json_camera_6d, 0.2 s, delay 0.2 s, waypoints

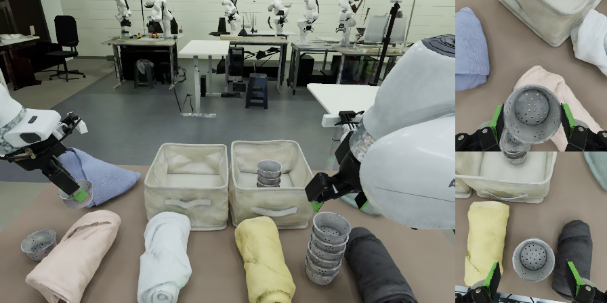R 213 104 559, -7 60 80, 99 -6 13, 87. L -352 89 661, 30 66 69, 68 35 -64, 75. Camera 562, 2 -88 -48
{"right": {"position": [0.213, 0.104, 0.559], "rotation": [-0.124, -0.801, 0.586, 0.990, -0.056, 0.133], "gripper": 0.087}, "left": {"position": [-0.352, 0.089, 0.661], "rotation": [0.665, -0.663, 0.345, 0.683, 0.353, -0.639], "gripper": 0.075}}

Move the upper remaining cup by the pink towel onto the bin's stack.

{"right": {"position": [0.214, 0.105, 0.559], "rotation": [-0.124, -0.801, 0.586, 0.990, -0.056, 0.133], "gripper": 0.087}, "left": {"position": [-0.295, 0.064, 0.674], "rotation": [0.666, -0.658, 0.351, 0.689, 0.362, -0.628], "gripper": 0.035}}
